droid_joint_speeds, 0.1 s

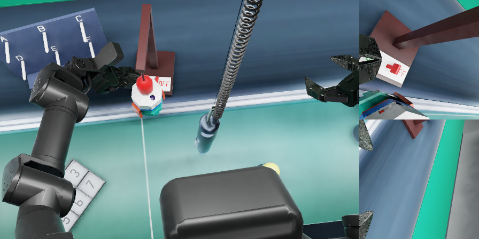R joints -8 -74 42 -90 -62 -6 15, 489 -365 185, 72 45 -53, 52 -85 -2, 95. L joints -39 21 -35 -48 -6 7 -58, 555 125 70, 21 -63 -74, -95 -31 0, 0. Camera 69 50 1217, 29 -3 -96, -11 -99 0

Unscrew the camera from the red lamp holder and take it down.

[-0.02, 0.09, 0.02, -0.01, 0.05, -0.03, 0.01, 0.00, 0.00, 0.05, 0.02, -0.01, -0.01, -0.04, -0.02, 1.00]
